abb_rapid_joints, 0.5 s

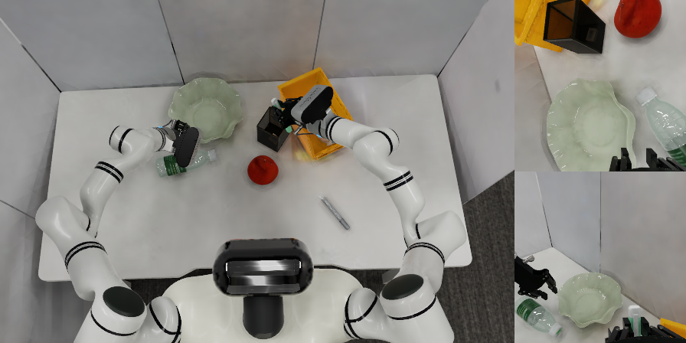R joints 36 102 -96 -83 -122 -53 157, 518 -62 235, 59 57 -57, 72 -70 3, 15. L joints -45 -89 119 61 119 53 -91, 507 198 104, 42 -21 -88, -79 39 -47, 27. Camera -37 1 1313, 34 0 -94, -4 -100 -1
T_ROB_R: MoveAbsJ [36.1,101.9,-96.1,-82.9,-122.2,-52.6,157.1], vmax, fine, tool0;
T_ROB_R: g_MoveTo 14.8;
T_ROB_L: MoveAbsJ [-45.4,-89.5,118.7,61.3,118.7,53.3,-90.9], vmax, fine, tool0;
T_ROB_L: g_MoveTo 27.0;

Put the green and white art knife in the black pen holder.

T_ROB_R: MoveAbsJ [34.6,109.5,-92.9,-66.9,-103.0,-36.6,128.2], vmax, fine, tool0;
T_ROB_R: g_MoveTo 10.4;
T_ROB_L: g_MoveTo 26.1;
